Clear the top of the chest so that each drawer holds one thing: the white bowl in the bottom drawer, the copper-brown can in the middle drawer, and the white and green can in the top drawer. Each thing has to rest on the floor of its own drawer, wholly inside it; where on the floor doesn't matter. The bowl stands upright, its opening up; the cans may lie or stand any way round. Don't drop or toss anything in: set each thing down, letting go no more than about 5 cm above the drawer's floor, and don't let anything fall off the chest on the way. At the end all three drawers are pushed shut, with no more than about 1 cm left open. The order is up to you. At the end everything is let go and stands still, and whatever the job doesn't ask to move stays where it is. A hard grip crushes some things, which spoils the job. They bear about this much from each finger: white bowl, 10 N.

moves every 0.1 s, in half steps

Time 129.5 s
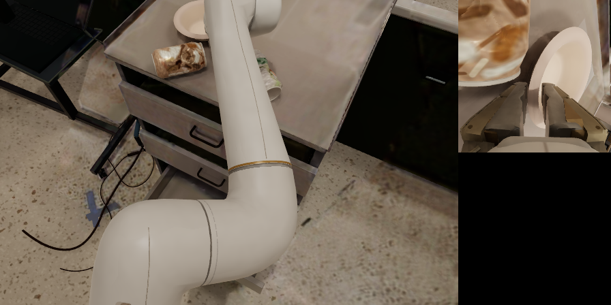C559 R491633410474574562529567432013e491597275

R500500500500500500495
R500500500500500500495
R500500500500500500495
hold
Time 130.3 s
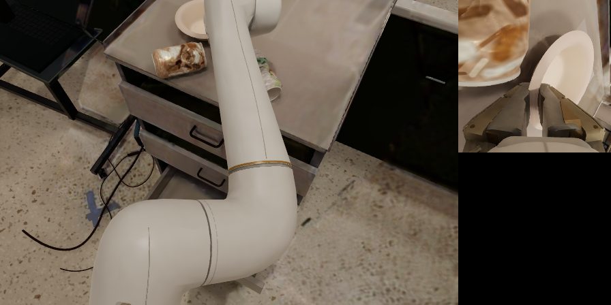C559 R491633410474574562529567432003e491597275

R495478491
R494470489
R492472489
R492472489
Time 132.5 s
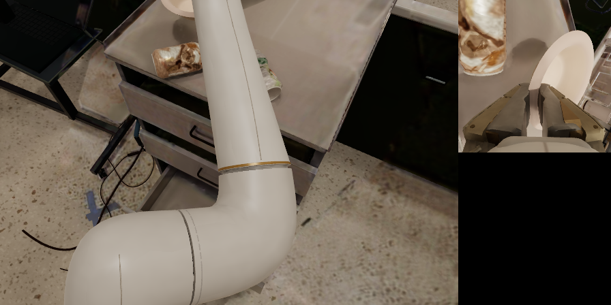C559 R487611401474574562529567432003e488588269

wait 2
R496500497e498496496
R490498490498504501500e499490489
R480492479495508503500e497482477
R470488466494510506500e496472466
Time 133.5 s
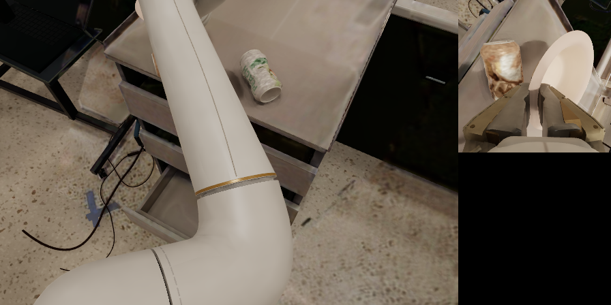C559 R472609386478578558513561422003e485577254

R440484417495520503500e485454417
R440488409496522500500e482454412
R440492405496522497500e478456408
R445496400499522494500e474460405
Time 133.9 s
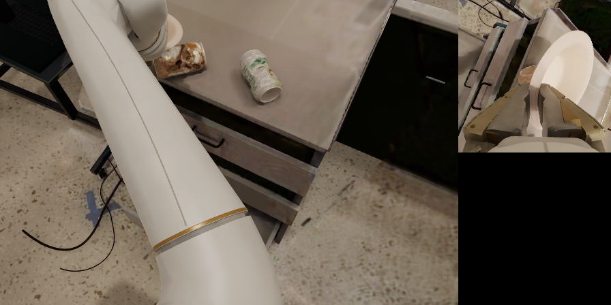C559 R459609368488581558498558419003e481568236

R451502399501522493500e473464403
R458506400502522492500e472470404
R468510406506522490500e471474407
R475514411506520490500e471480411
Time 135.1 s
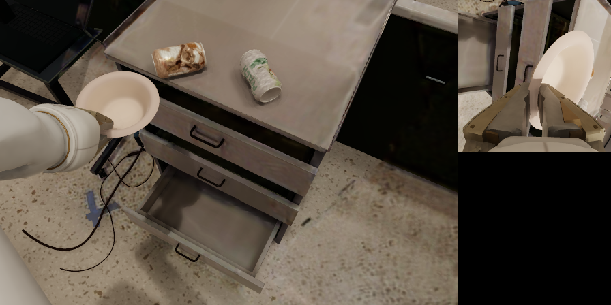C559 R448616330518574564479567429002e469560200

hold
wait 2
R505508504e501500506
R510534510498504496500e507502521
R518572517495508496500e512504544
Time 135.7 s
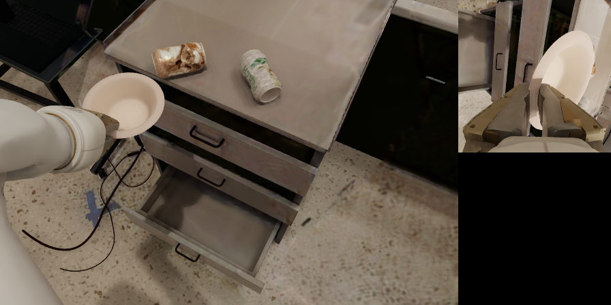C559 R451621332521574564478567429002e469560203

R520608521493508495500e518506563
R523632522494510492500e522510579
R520650521495508491500e524516592
R514662513495504491500e526524600
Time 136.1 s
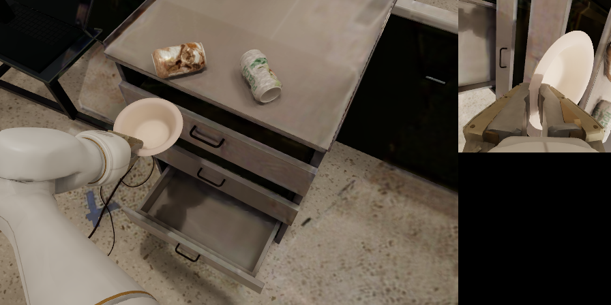C559 R455647337530573561476568430002e474562219

R511670503495502496500e526530604
R501670493496498497500e524534605
R488664486497494499500e522540606
R476654476499490503500e518542602
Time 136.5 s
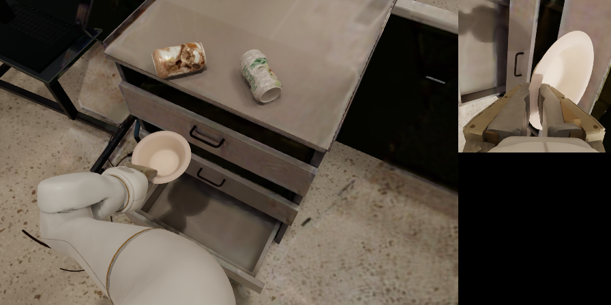C559 R455679336530572562477569431002e478569239

R471638470498488505500e514544590
R469618467497486506500e512542578
R469596467498488508500e509538563
R475572470498490508500e507528546
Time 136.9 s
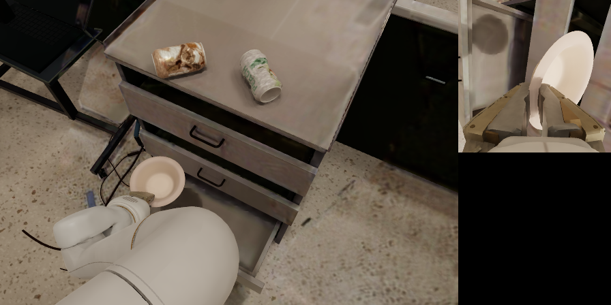C559 R449701331521573565479568430002e481577254

R483544482497494504500e503518528
R493518490e500508513
R496506497
hold
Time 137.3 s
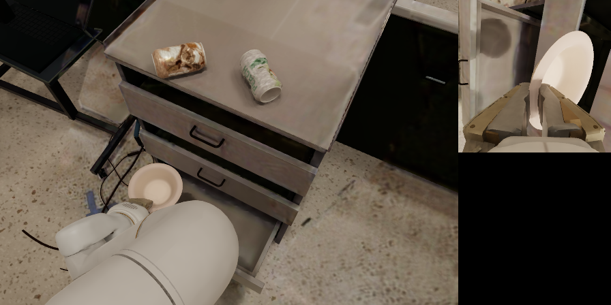C559 R448705329519574564479567429002e481579258

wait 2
R500508504e502506508
R500530518499500503500e508524532
R501562536498500505500e514550565
R504594546498502505500e518578593
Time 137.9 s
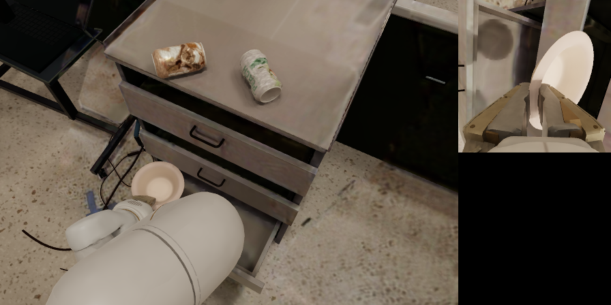C559 R448713335517574565478567429002e483587266

R508622545498504505500e518602610
R514646540496504505500e514620615
R520662530e509634611
R523664517496500497500e504640600
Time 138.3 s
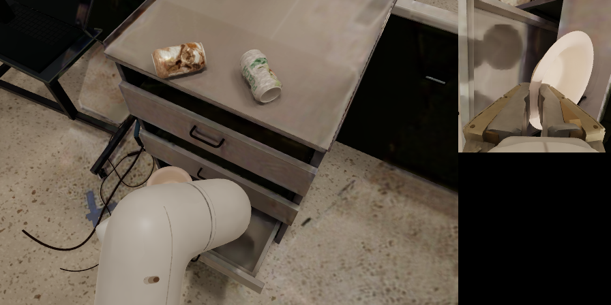C559 R452741344517574565476567430002e486610288

R522658504497500495500e498636585
R521640493495500496500e495620566
R518610488495498496500e494594544
R512566489e497558524
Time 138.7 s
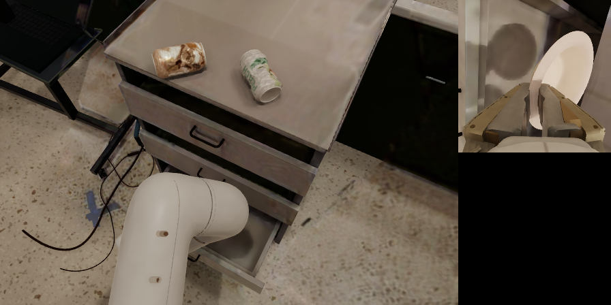C559 R456766343518574564479567429002e485631300

R503528494e498526510
R501506502
hold
hold
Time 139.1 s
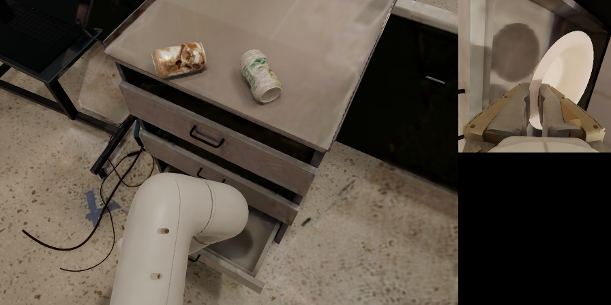C559 R456768343519575564479567428002e485634301

hold
R503508510
R508518514
R510524515
R510524515
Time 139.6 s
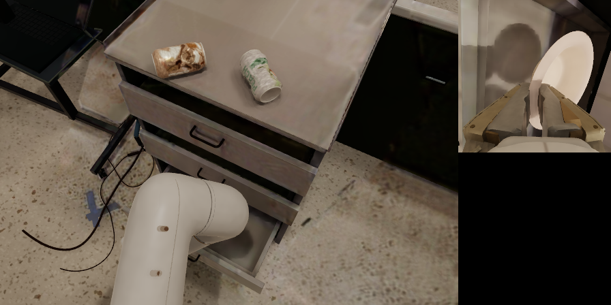C559 R458771346519574564479567429002e485636302

R508522516
R508522516
R508522516
R507518512
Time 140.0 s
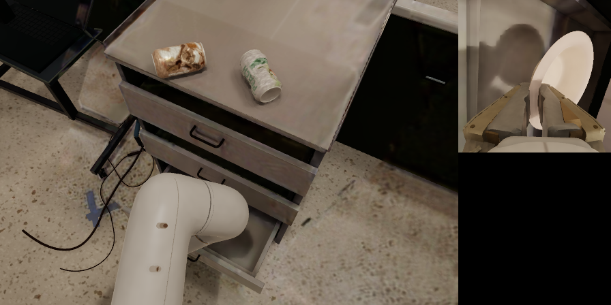C559 R459775349519574564479567429002e485639303

R507518512
R508520514
R508522516
R509524518
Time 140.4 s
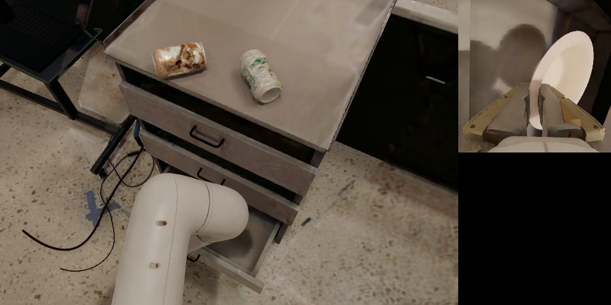C559 R461779353519574564479567429002e484642304

R509524518
R510522515
R508522516
R507518512
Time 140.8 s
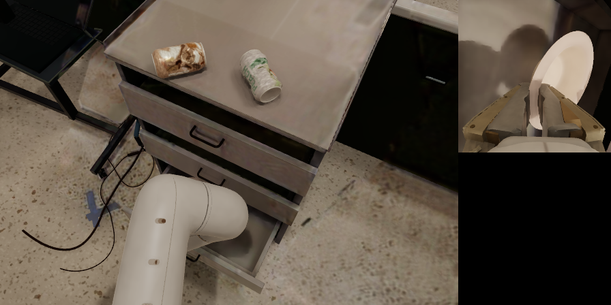C559 R463783356519574564479567429002e484646305

R507518512
R508520516
R508522516
R508522516
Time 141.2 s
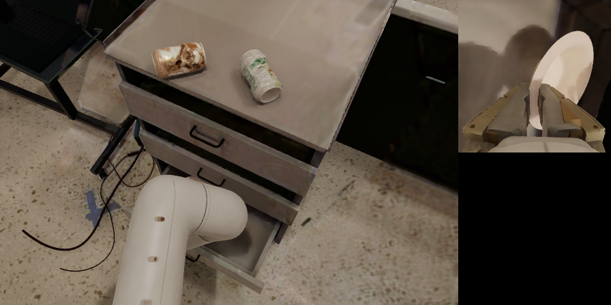C559 R465787359519574564479567429002e483649306

R508522516
R509522518
R508522516
R508518511
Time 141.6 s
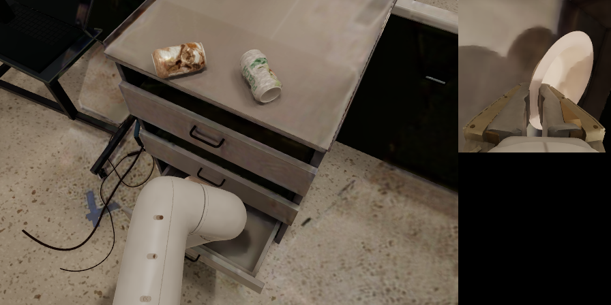C559 R467791363519574564479567429002e482653307

R507516510
R506516511
R506514511
R505514509
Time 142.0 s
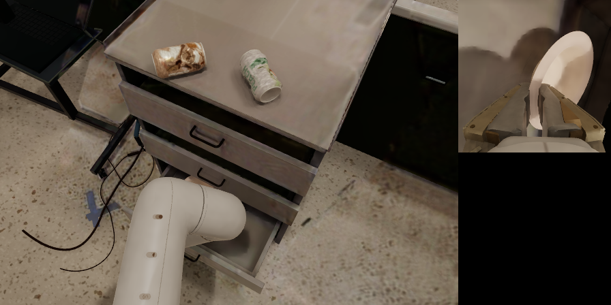C559 R468794365519574564479567429002e482655308

R505512509
R502512508
R504510507
R504508507
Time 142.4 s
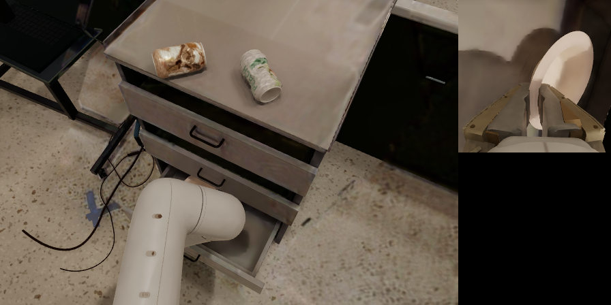C559 R469796367519574564479567429002e481657308

R504508507
R503508505
R503508505
R503508505
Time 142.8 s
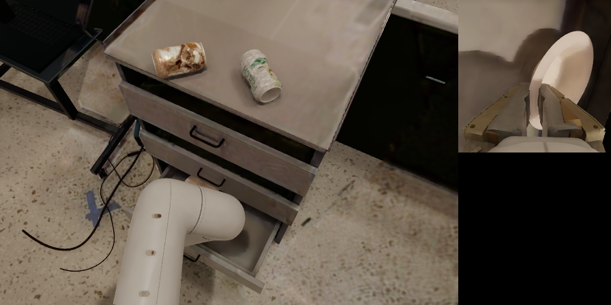C559 R470798368519574564479567429002e481658308

R501508506
R503508505
R503508505
R503508505
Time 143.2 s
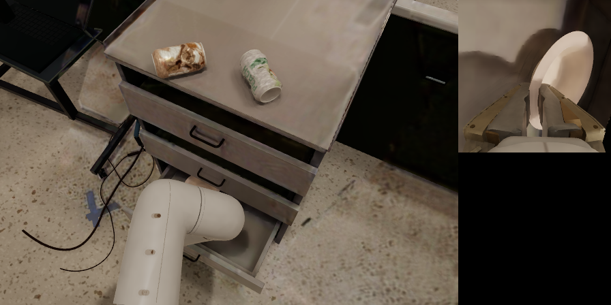C559 R470799369519574564479567429002e481659309

R501508506
R503506505
R501504502
hold
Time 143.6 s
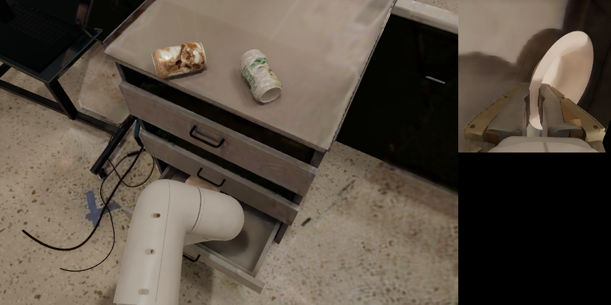C559 R471800370519574564479567429002e480660309

hold
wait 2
R499498498500500500538
R498494496500500500538
R496486488500500500524
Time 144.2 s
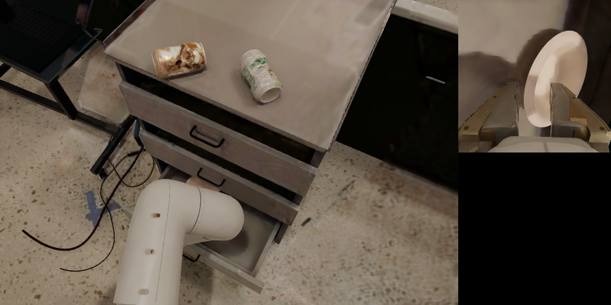C559 R470800369519575564479567428037e481660309

R498478483500500500506
R499476480
R499476480
R498482488
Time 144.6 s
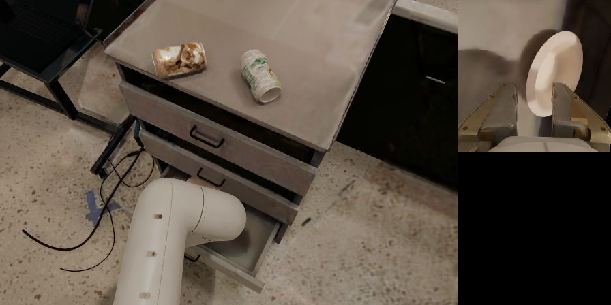C559 R469796366518575564480567428039e482656308

R498482488
R498480483
R497478481
R496476480
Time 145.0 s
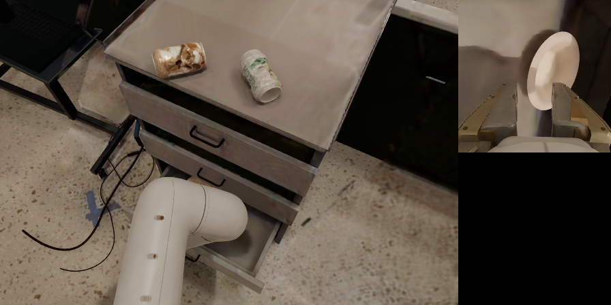C559 R467792362518575564480567428039e483653307

R494476480
R495476482
R495476482
R496476480
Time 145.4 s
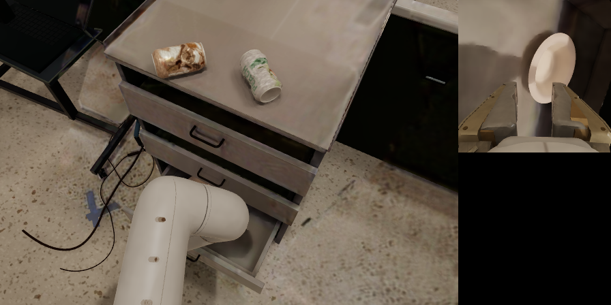C559 R466787359518575564480567428039e484649306

R499484485
R495486487
R492484484502500499500
R488480482
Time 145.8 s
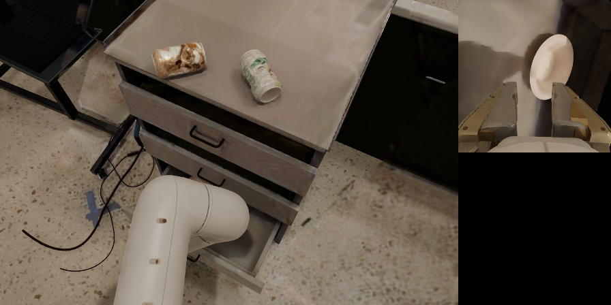C559 R464785356518574564481567428039e484647305

R488480482
R488480482
R488480482503500501500
R488480482
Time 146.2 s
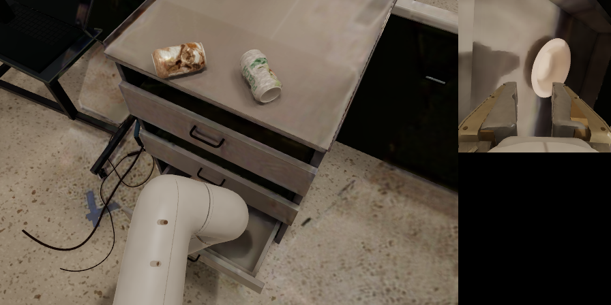C559 R461781352518574565481568429039e484645304

R494486485
R492486486
R488486482502500499500
R483484482
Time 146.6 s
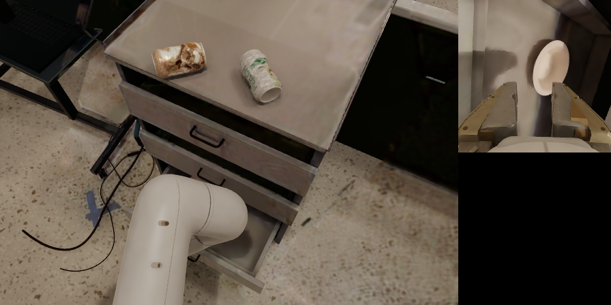C559 R458778349518573566482568429039e484644304

R482486480
R483484482
R482486480503500501500
R481486481
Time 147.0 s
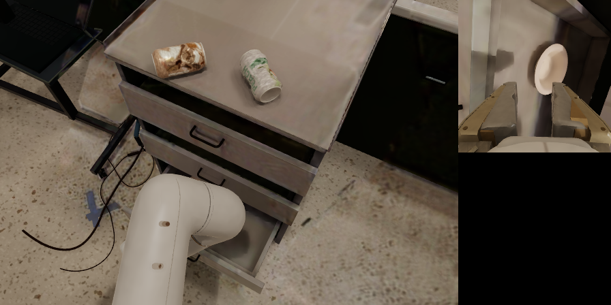C559 R454776345518572567482569430039e484643304

R487490484
R489492483500498500500
R485492481
R482492478
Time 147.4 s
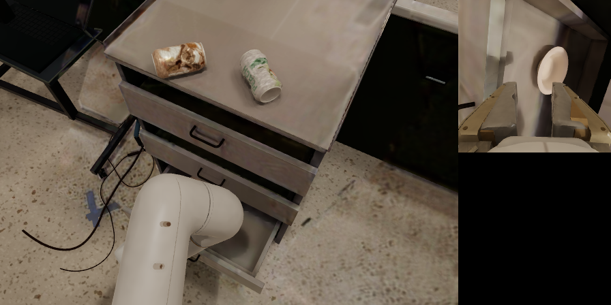C559 R451774341517572567483569430039e483643304

R481494476502500499500
R481494476
R480496475
R481496474501498502500
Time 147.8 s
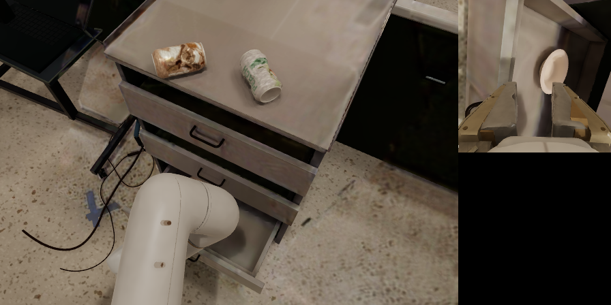C559 R447773337517571568483570431039e482645305

R485498481
R487502480
R485504476
R481506474502498499500
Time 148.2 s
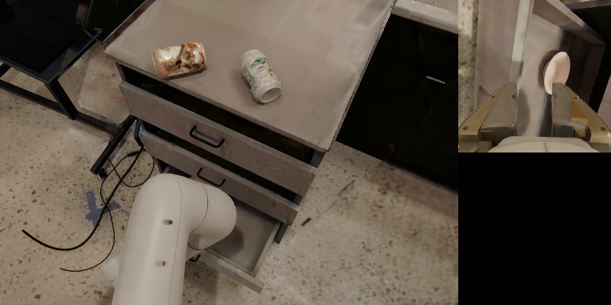C559 R445773333517570569484571431039e481647306

R481506474
R481508474
R481506474
R481506474500498500500
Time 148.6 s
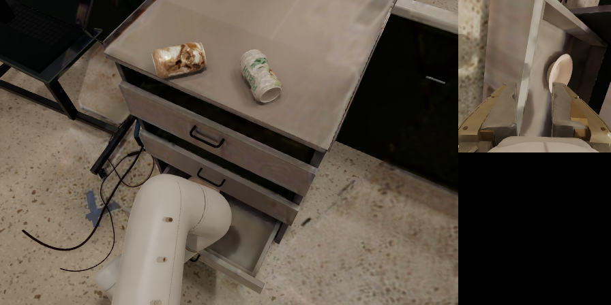C559 R441774328517570570485572432039e479652307

R486506482
R492514489503500501500
R495522491
R497532490
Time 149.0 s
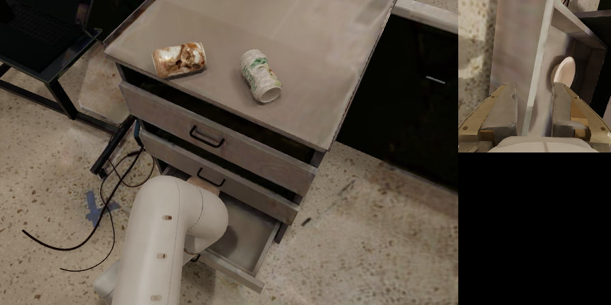C559 R439777326516569571485572433039e478657309

R496530493500498500500
R496528493
R498528492502500499500
R496528493
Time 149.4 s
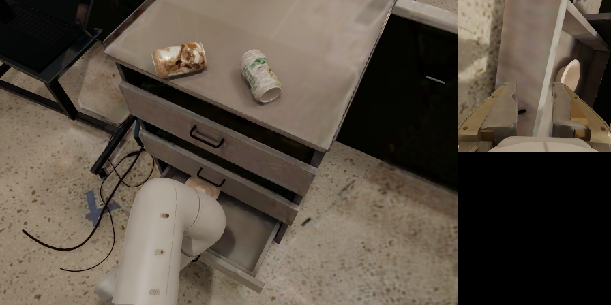C559 R438783325515568571486573433039e476663310

R499522494
R501516497
R503518501502500499500
R503520501
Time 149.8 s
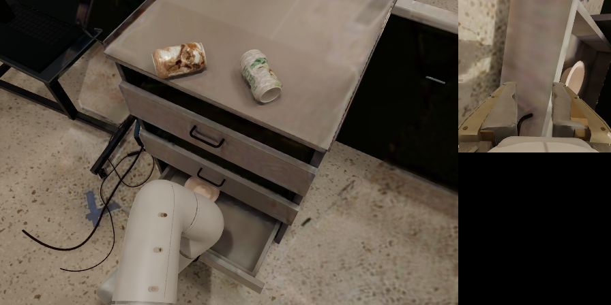C559 R438787325515568572486573434039e475667311

R502518499
R502516499e508516494
R503514501e511516492
R504514500500500500500
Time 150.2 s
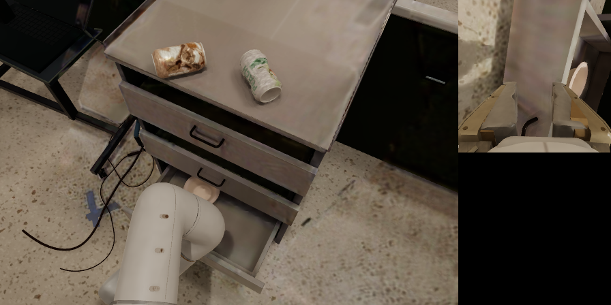C559 R438790325515568572487574434039e475671310

R502512499
R504512498
R502510499
R500510500
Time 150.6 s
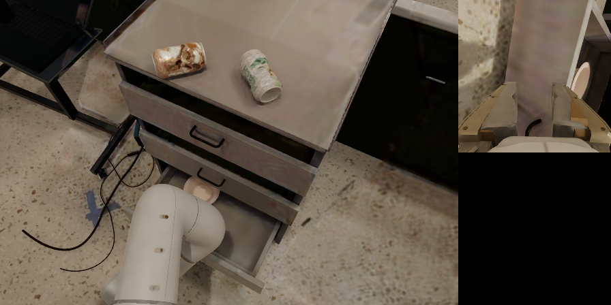C559 R438792325515567572487574434039e475673310

R500510500e510512493
R500510500e513514491
R504510498
R502510499
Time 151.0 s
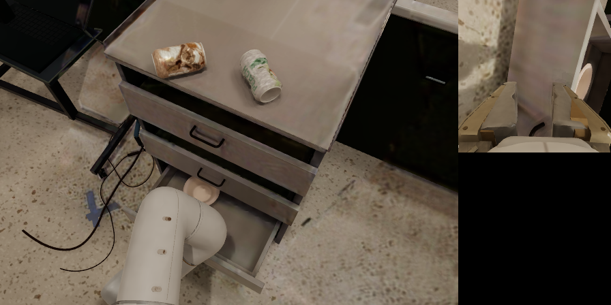C559 R438794325515567572487574434039e476675309

R503510501500500500500
R504510500
R502510499
R500506500e511512492
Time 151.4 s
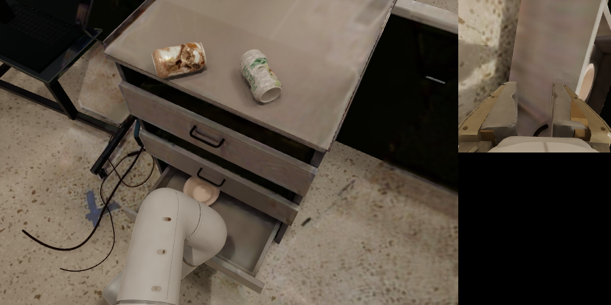C559 R438796325515567572488574434039e476676309

Re511508492
R504500498
hold
hold
R507500510
